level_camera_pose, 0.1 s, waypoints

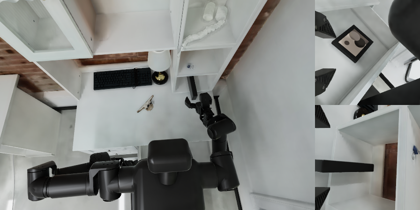R 227 1069 486, -18 57 80, 98 1 21, 108. L -72 1174 36, 76 65 7, -38 52 -76, 61. Camera 1199, -2 93 36, 100 2 0
R557767371482557580598501521108 L482793259576565507462552424061

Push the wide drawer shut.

L480793258575565507465549421061
